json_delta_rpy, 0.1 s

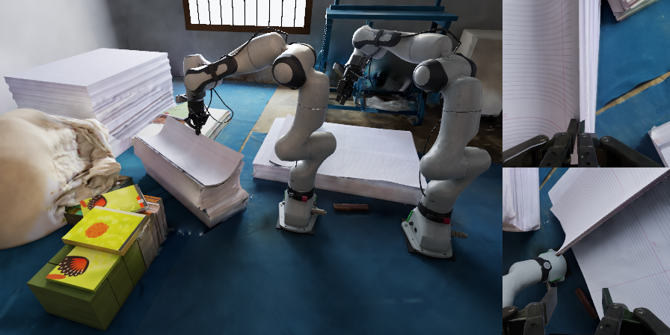R 424 145 390, -46 27 -85, 73 -42 -53, 56. L 113 794 295, -4 1 -100, 86 -51 -4, 6. Camera -1055 219 938, 80 21 -56, 25 -97 -1

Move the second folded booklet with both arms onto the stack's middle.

{"right": {"grip": 0.63}, "left": {"position": {"x": -0.3, "y": 0.2, "z": 4.3}, "rotation": {"roll": -0.7, "pitch": -1.2, "yaw": 0.2}, "grip": 0.00}}
